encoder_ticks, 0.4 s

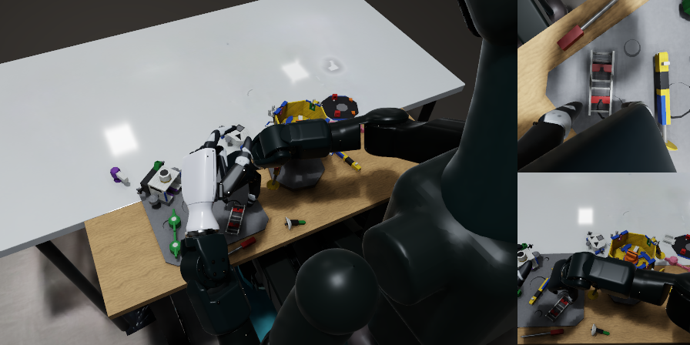R joints -70 3 67 32 -46 -7 48, 418 161 41, -11 14 -98, 57 82 5, 45, tips -28 47 215, -21 107 209, -28 67 143, -46 80 131, -69 89 130. L joints -4 15 18 -38 2 -1 -19, 347 172 357, 41 -86 30, 75 50 42, 23, tips 8 71 218, 2 115 214, 16 73 153, 34 84 140, 58 94 142. Camera -140 383 901, 56 -28 -78, -45 -89 0
1252,2087,2809,2411,1527,1971,2598,45,-28,47,215,-21,107,209,-28,67,143,-46,80,131,-69,89,130,2006,2221,2249,1611,2065,2042,1835,23,8,71,218,2,115,214,16,73,153,34,84,140,58,94,142

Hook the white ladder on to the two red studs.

1256,2088,2816,2415,1522,1978,2590,52,-28,47,215,-21,106,209,-28,67,143,-46,80,131,-69,89,130,2006,2221,2249,1611,2065,2042,1835,29,8,72,218,2,115,213,16,73,153,34,84,140,58,94,142
